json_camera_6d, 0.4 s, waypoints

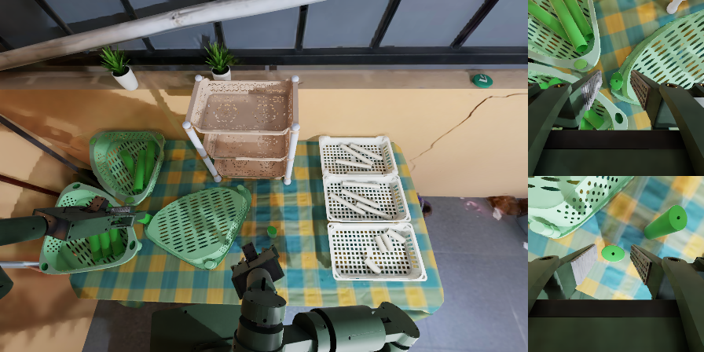R -27 230 597, -8 20 98, 90 -40 15, 52. L -384 108 617, 14 6 99, 96 24 -15, 45. Base. Camera 700, -4 -42 -91
{"right": {"position": [-0.027, 0.230, 0.597], "rotation": [-0.426, -0.893, 0.147, 0.902, -0.405, 0.153], "gripper": 0.052}, "left": {"position": [-0.384, 0.108, 0.617], "rotation": [0.249, -0.968, 0.023, 0.958, 0.243, -0.152], "gripper": 0.045}, "base": [0.000, 0.000, 0.000]}

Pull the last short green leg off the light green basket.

{"right": {"position": [-0.025, 0.219, 0.573], "rotation": [-0.425, -0.892, 0.155, 0.903, -0.405, 0.146], "gripper": 0.054}, "left": {"position": [-0.384, 0.122, 0.643], "rotation": [0.243, -0.970, 0.027, 0.960, 0.236, -0.147], "gripper": 0.046}, "base": [0.000, 0.000, 0.000]}
